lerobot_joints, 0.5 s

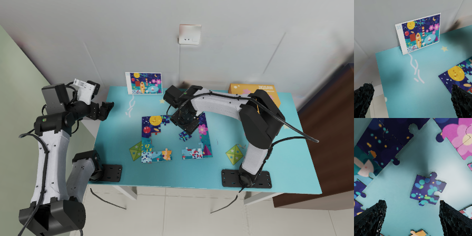R joints 53 102 70 -53 0 90, 201 -43 50, 5 7 -100, -61 -79 -8, 65. L joints 15 37 40 -43 31 23, 231 282 198, 76 -33 -57, -39 -92 1, 94. Camera -195 -25 826, 50 1 -87, 4 -100 1
{"right_j1.pos": 52.6, "right_j2.pos": 101.9, "right_j3.pos": 70.1, "right_j4.pos": -53.2, "right_j5.pos": -0.2, "right_j6.pos": 90.1, "right_grip.pos": 69, "left_j1.pos": 15.3, "left_j2.pos": 36.8, "left_j3.pos": 39.6, "left_j4.pos": -43.5, "left_j5.pos": 31.0, "left_j6.pos": 23.1, "left_grip.pos": 100}

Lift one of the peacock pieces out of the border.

{"right_j1.pos": 48.8, "right_j2.pos": 105.3, "right_j3.pos": 83.1, "right_j4.pos": -65.8, "right_j5.pos": -3.2, "right_j6.pos": 40.1, "right_grip.pos": 70, "left_j1.pos": 15.3, "left_j2.pos": 36.8, "left_j3.pos": 39.6, "left_j4.pos": -43.5, "left_j5.pos": 31.0, "left_j6.pos": 23.1, "left_grip.pos": 100}
